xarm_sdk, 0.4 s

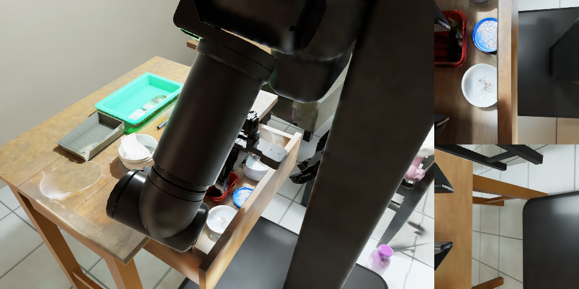R 16 -190 -140, 66 -1 -75, 2 100 0, 57. L 130 54 -12, 5 0 -100, 0 100 0, 92. Camera -166 576 642, 41 -63 -66, -84 -54 0
right.set_servo_cartesian([16.4, -190.0, -139.5, -180.0, 41.5, 178.9])
right.set_gripper_position(451)
left.set_servo_cartesian([130.3, 53.8, -12.3, 179.9, 2.8, 179.8])
left.set_gripper_position(728)

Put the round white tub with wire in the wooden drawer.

right.set_servo_cartesian([16.7, -189.9, -139.4, -179.9, 41.5, 179.0])
right.set_gripper_position(453)
left.set_servo_cartesian([155.0, 69.1, 52.3, 180.0, 2.9, 179.1])
left.set_gripper_position(500)
